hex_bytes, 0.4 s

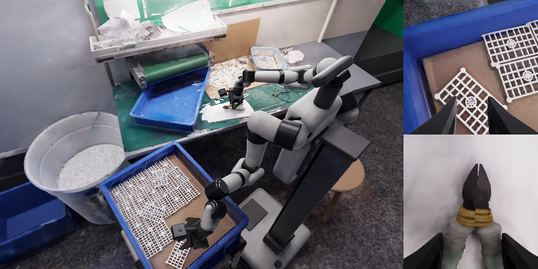R 186 947 1062, -17 98 -4, -20 1 98, 46. L -70 872 257, -67 72 -21, -31 -1 95, 25. Camera 983, 0 75 66, 100 0 0

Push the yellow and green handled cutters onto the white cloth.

7EF7FF86E7F9803802EC4800800800800800800B70
